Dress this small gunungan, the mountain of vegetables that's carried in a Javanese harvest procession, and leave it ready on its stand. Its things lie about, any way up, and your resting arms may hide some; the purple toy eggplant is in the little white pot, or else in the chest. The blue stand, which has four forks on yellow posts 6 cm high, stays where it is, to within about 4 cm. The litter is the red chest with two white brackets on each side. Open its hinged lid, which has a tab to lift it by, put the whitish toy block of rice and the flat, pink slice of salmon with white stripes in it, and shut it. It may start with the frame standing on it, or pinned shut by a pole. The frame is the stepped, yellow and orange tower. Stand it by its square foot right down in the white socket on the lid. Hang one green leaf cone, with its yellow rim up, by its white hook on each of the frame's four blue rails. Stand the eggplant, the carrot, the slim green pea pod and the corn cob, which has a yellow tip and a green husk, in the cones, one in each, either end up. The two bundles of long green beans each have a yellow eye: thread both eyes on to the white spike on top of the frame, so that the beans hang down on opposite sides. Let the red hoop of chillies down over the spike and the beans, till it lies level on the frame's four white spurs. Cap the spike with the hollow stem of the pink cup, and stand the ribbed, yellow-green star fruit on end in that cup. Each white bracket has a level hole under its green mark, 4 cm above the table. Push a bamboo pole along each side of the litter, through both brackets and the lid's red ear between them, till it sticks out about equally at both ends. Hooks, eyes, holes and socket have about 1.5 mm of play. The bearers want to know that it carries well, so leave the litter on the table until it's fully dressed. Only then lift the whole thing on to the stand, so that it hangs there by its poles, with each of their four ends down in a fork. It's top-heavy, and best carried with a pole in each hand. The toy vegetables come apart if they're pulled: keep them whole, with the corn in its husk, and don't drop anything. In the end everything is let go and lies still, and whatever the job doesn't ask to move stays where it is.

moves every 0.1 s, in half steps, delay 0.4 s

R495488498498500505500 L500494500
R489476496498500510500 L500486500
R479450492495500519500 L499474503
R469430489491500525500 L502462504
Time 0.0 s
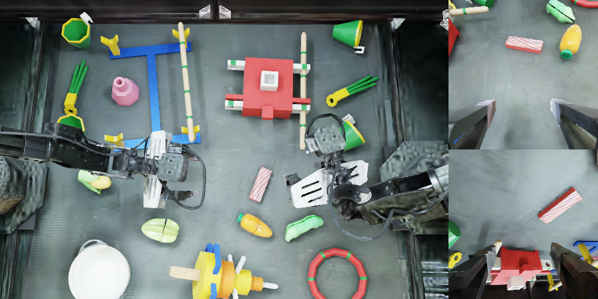C575 R542708292470584544408485465062 L489716291574567500508491599062

R470436491492498523500 L505462507
R472430490491498525500 L508464509
R473420492490500528500 L511462511
R471410493491500530500 L513460510502502495500
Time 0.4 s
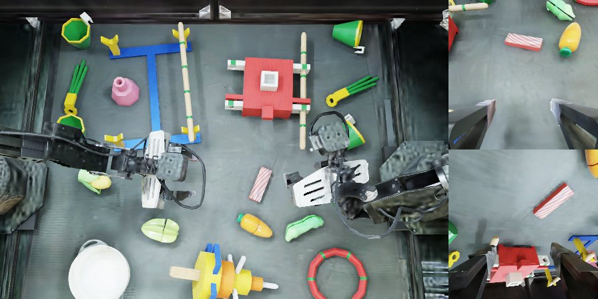C575 R540702292463583542409476466062 L488715291573569500507493599062

R478410509492504527500 L513460510502502495500
R486412528494506522500 L515460509504502494500
R491428530496508517500 L515464509504502494500
R501444548497512508500 L515466509504502494500
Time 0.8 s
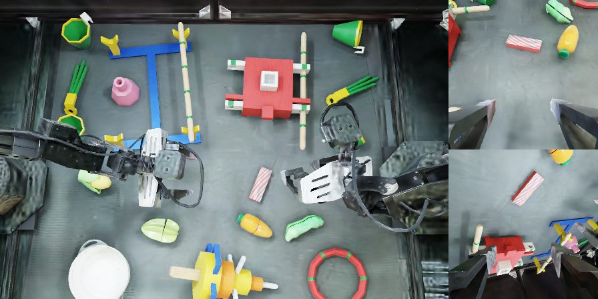C575 R536690290451579538414461468062 L487713291572569500507493600062

R506452560498514501500 L513466510502502495500
R512456573499518498500 L513466510502502495500
R516458574498520496500 L513466510504502494500
R523460573498518494500 L513466510505504496500
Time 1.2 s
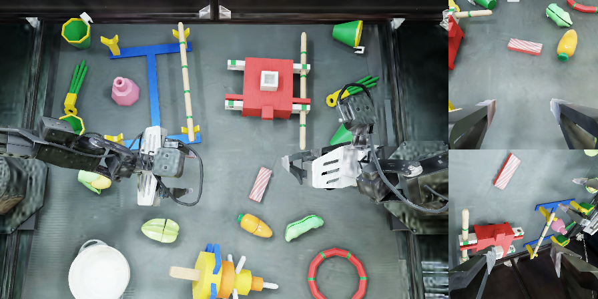C575 R536679295446575537416453473062 L487710291573569500507493599062

R526462576498520494500 L515466509503502497500
R517468554497514499500 L515468509503502497500
R519466550497512499500 L514468507505504496500
R527464554497512497500 L515464509507504495500
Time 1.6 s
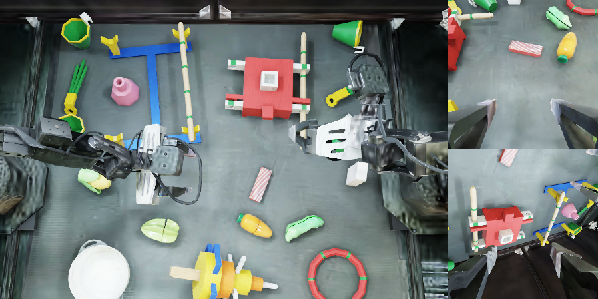C575 R539675306453577542412456482062 L487709292573568500507493600062

R537460567496516495500 L513462510505502496500
R526466550497512497500 L513466510505502496500
R529466546497510499500 L516462513507502495500
R535460546497510499500 L517458514508502492500
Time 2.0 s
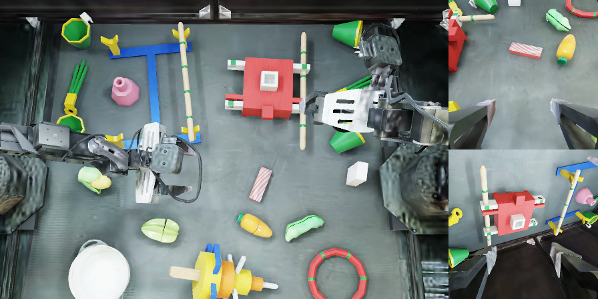C575 R544671316460580545409459491062 L487707292573568499507494600062

R547454558496514500500 L520452515509502492500
R534464544496510502500 L517458514508500492500
R534460540499508503500 L527452521510498487500
R541454539499506503500 L533442527510496483500
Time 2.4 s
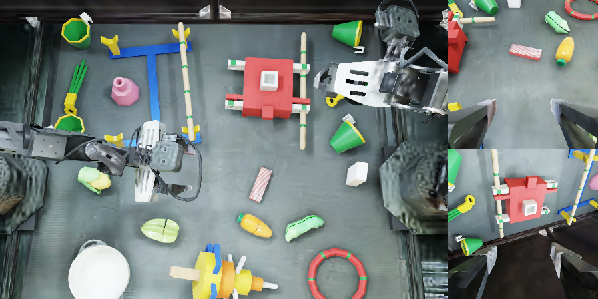C575 R551666326467583545407463500062 L487705292573569498508494600062

R553448547497510503500 L540432533510494478500
R537458536499508503500 L533442527507494482500
R536460528500506504500 L538436538511490480500
R536456524 L546424548516488476500
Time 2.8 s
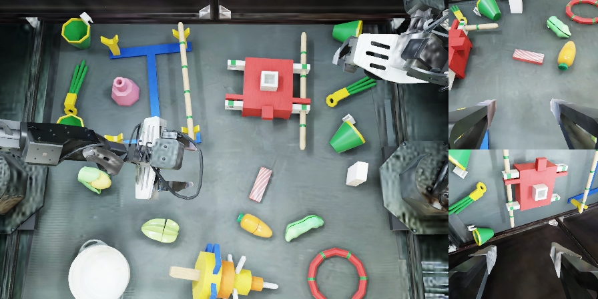C575 R559661333471584545407464506062 L489701294574567501507491599062

R546452532502506506500 L551416559519484472500
R537456525502506506500 L545418565520480476500
R525464518 L538424569519476479500
R509474511 L525444553510478487500
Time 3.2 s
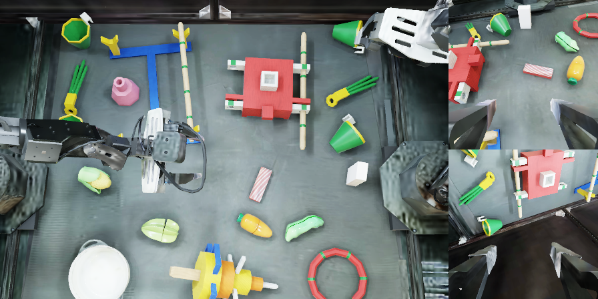C575 R566657338472585544407464510062 L493695298579561505504486599062

R508476509 L520450552505478487500
R503480507 L517448565509474490500
R501482506 L515442581518470492500
R497486508 L510446574515472494500
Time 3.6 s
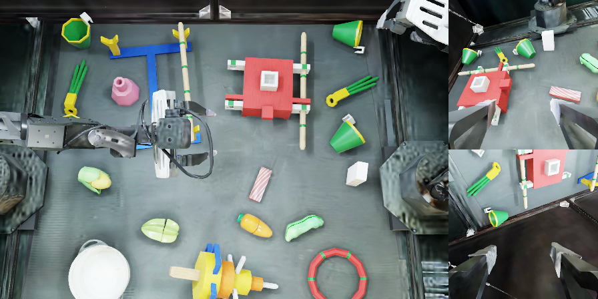C575 R573652341473585545408463514062 L499684308585549520493473596062

R496486506 L498454577513470501500
R496486506 L488460584515466509500
R498486505 L489470566509472507500
R498486505 L482480555506474513500
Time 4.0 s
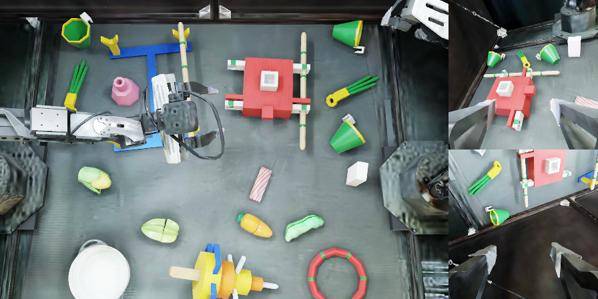C575 R574651342472585545408463514062 L501678318582545536478466592062

R496486506 L473486555502474521500
R498486505 L465496545497476529500
R498486505 L463506535490480533500
R496486506 L466512512485488535500
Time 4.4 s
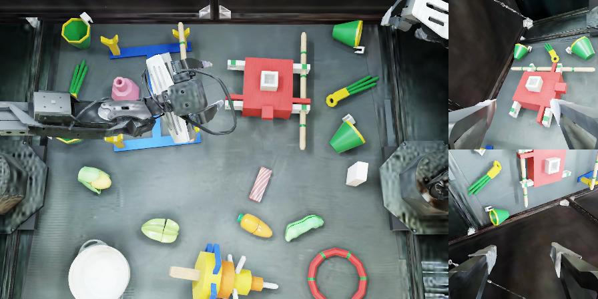C575 R574651342472585545408463514062 L498676329571548551468457585062

R497486508 L469514498480494535500
R497486508 L474512481477502532500
R496488506 L480510469473508529500
R496488506 L487506460472514525500
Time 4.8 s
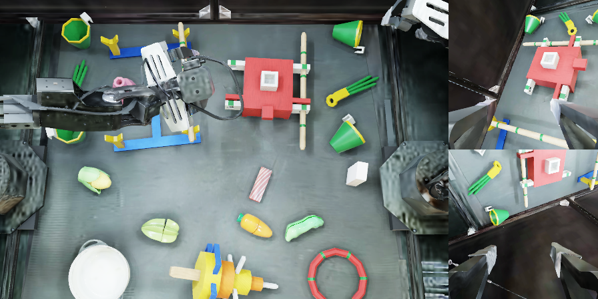C575 R574651342472585545408463514062 L491679335553564556470452583062

R498488505 L492504456470516522500
R496488506 L498496451472520516500
R496488506 L502492454475520513500
R496488506 L504488463482516508500
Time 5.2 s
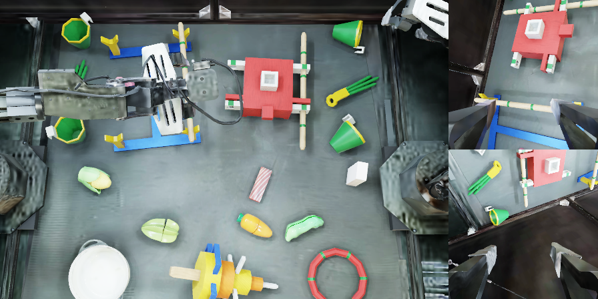C575 R574651342472585545408463514062 L486684329539582542485460591062

R496488506 L506484473484514503500
R496488506 L508484479487512501500
R496488506 L508482483489510500500
R496488506 L508482488493508499500
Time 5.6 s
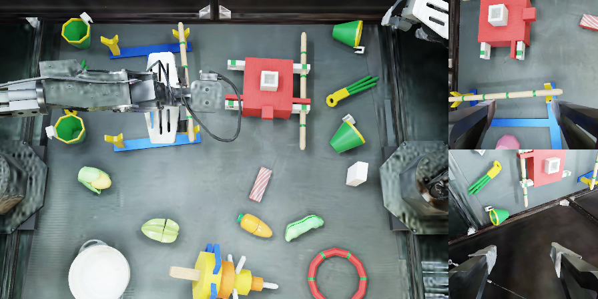C575 R574651342472585545408463514062 L484686320533591524501474597062

R496488506 L509482492495506498500
R498486505 L509482496497504497500
R498490505 L509482496496506495500
R499494503 L509482496497506497500
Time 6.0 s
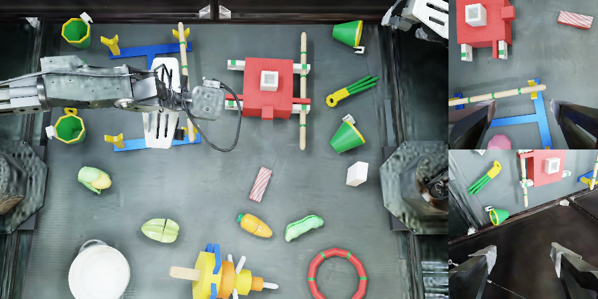C575 R574651342472585545408463514062 L484686315531594515508482598062

R499496503 L508480494497506497500
R499496503 L510482498498504496500
R499496503 L509482501
R499496503 L509482505
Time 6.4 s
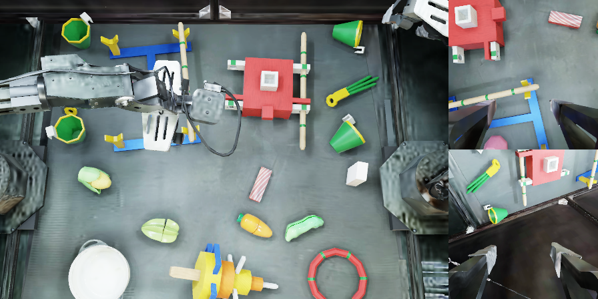C575 R574650342472584545408462513062 L484686313531595510512485598062

R499496503 L509482505
R499496503 L509482505
L509482505
L509482505
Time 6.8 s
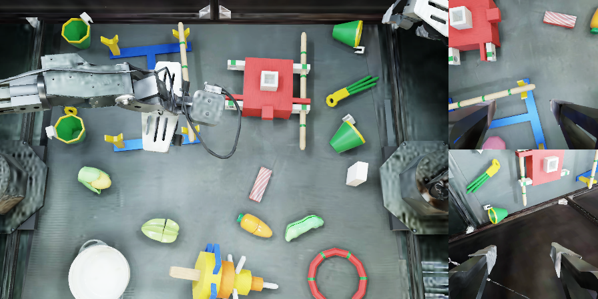C575 R574649342471584546408462513062 L484686312530595509513487598062

L507486506
L504488505
L503492503
L501494502
L501496502
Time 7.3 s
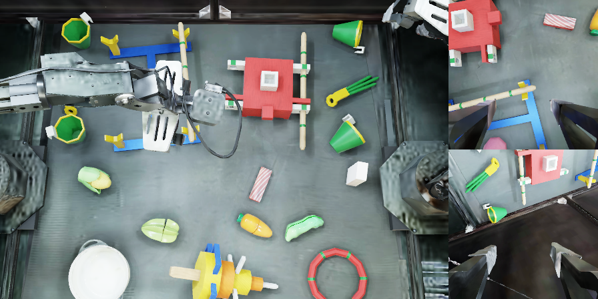C575 R574649342471584546408462512062 L485685312531595509513486598062

L501496502
L501496502
L501496502
L502496499
L502496499
hold
L502496499
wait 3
R494508501500502500460 L506496498501506497466
R486516502500504500460 L509496496501510497466
R468538503494506501460 L517496495506520498479
R456562504488506498477 L526496495509528496500
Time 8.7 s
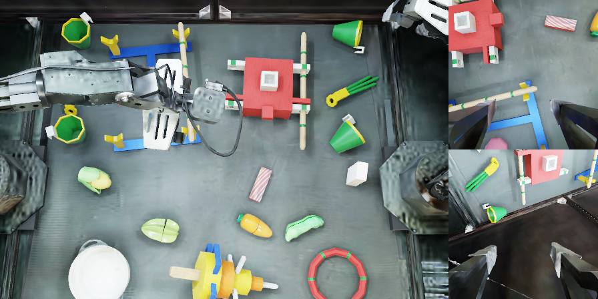C575 R574649342471584546408462512062 L485685313532594509513486598062

R467550503490504498491 L520500496506520498500
R467554503489502496500 L526506495506520499500
R461560506488504497500 L534506498508524499500
R455568506488506497500 L539508499508528499500
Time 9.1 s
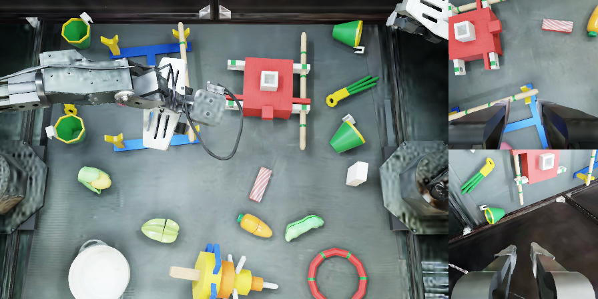C575 R569653343472585545410461517005 L487683313536593509524482596028

R453572507489506496500 L547506504508528499500
R455574511489504496500 L554510509509528501500
R455572511491504495500 L558512512511528500500
R455570511493504494500 L564518518511526500500
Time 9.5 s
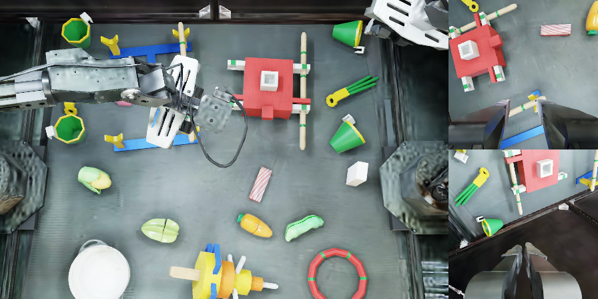C575 R562662345474588540410463521002 L492682313539592508536477590028

R455570511496502495500 L571524524509526501500
R456570510496502495500 L573526528509526501500
R458570509498502494500 L573534523508526499500
R458568509502500495500 L572540517510526498500
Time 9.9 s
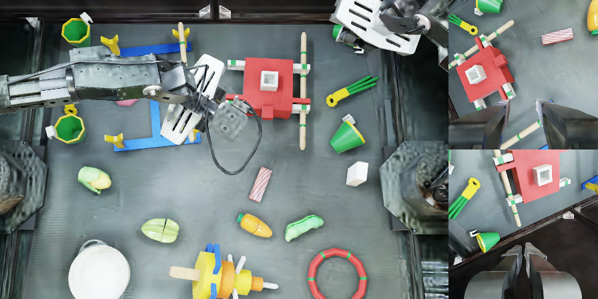C575 R554672348476590537410466526002 L501682315541591507551471581028

R458566509502500495500 L573544512510526498500
R462564508503500497500 L571546504509526496500
R467562505506500498500 L570550496509528496500
R473550503506500498500 L561546491507526497500
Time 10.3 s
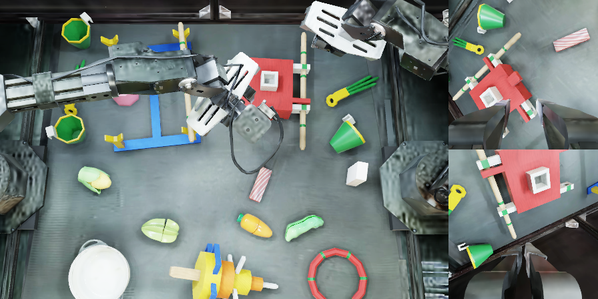C575 R544685352479591536409468528002 L516687319543590506565464567028

R482544499 L559548481510530498500
R492538497504500498500 L557546471511532495500
R498528494 L545536468507526497500
R501518493 L539530470508528499500
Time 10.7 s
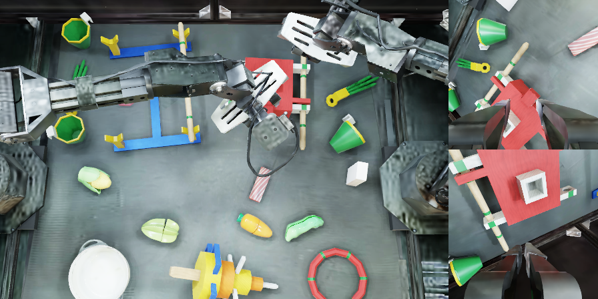C575 R537696354480591538409469528002 L527695320546589504575459553028

R506512493 L536526473510530498500
R506508493 L529522477508526499500
R505504491 L525514478510530498500
R506502493 L525510483514536498500
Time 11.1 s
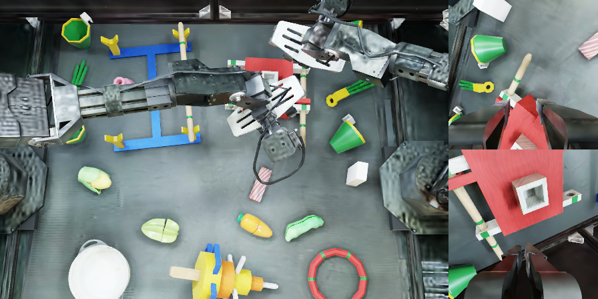C575 R535701354481590539409469528002 L536702318548588502582454536028

R508502492 L519508489515536500500
R508502492 L513508494513532501500
R506500493 L507510495507522501500
R506500493 L503514497503512501500
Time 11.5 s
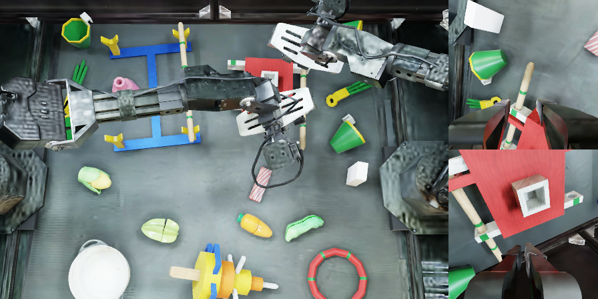C575 R535702354481590539409469527002 L540705317549587500586451518028

R506500493 L500514500501506502500
R506498493 L499512503
R506498493 L499510503
R506500493 L497512503
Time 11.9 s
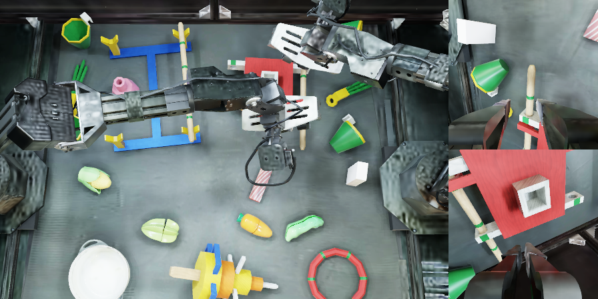C575 R535702354481590539409469527002 L542706316549587498587451498028

R506498493 L497514503
R502496495 L496514500
R501494497 L494514501
R502494499 L494512501
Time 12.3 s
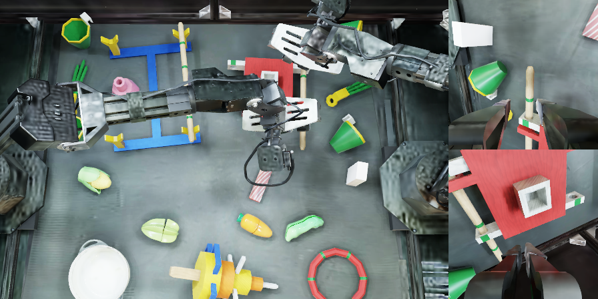C575 R536703354481590539409469528002 L543707316550587498587450496028

R502494499 L494512501
R502494499 L494512501
R502494499 L494510501
R502494499 L492510501
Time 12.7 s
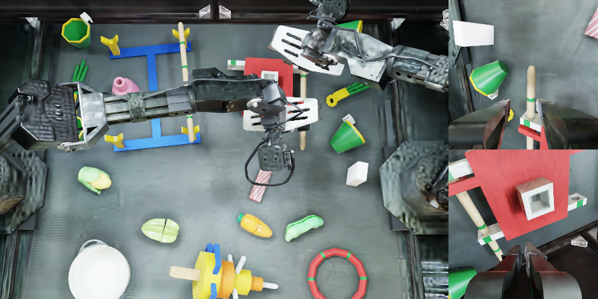C575 R536703353481590539409470527002 L543707316550587498587450496028

R502496499 L492510501
R502496499 L496506500
R500496500 L496502502
R502496499 L496502502
R500496500
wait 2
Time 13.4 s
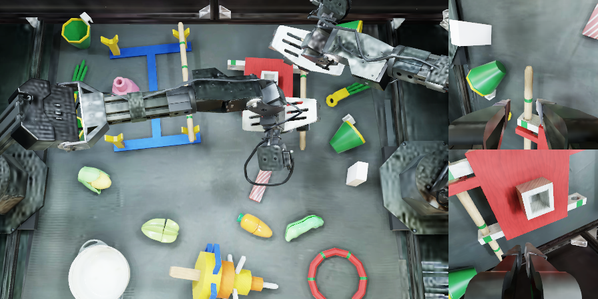C575 R536703353481590539409469527002 L542709316549587497587451496028

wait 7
R502506499 L504504498
R500510500 L506510498
R500516500 L510522498
R498526501 L516534497
R498534501 L521538498
R499536498 L523532497
R499532498 L522524495
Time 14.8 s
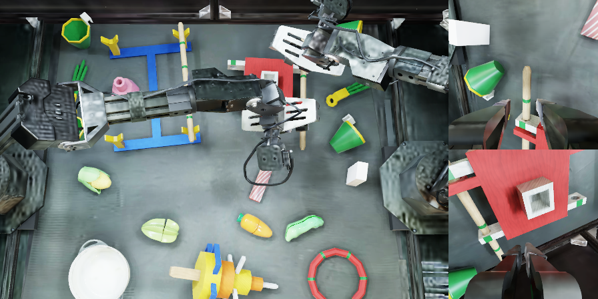C575 R536703353481590539409469527002 L542710316549587497587451497028

R500524500 L518512497
R499520498 L517510495
R501520497 L517508495
R501520497 L515508494
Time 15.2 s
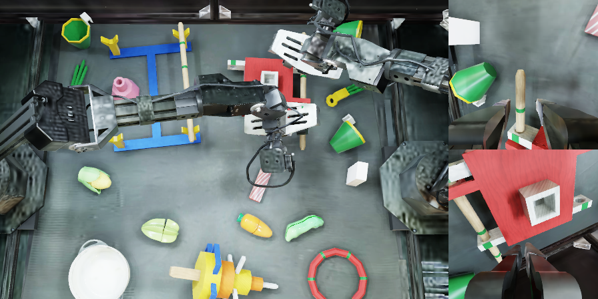C575 R536707354481590540409468527002 L544717317547588497588452497028

R502520499 L515506494
R500518500 L515504494
R500518500 L515504494
R500518500 L514502492
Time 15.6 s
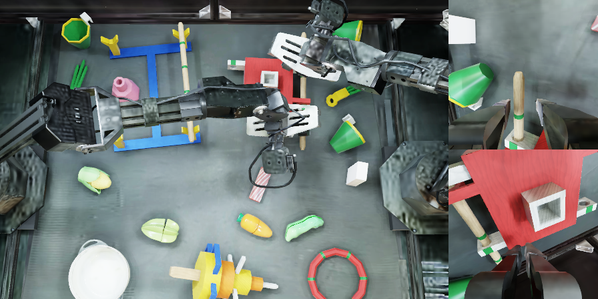C575 R536709353480590540409468527002 L545720317548588497588452497028

R502518499 L512500493
R502514499 L511500491
R502512499 L510498493
R502512499 L508496494
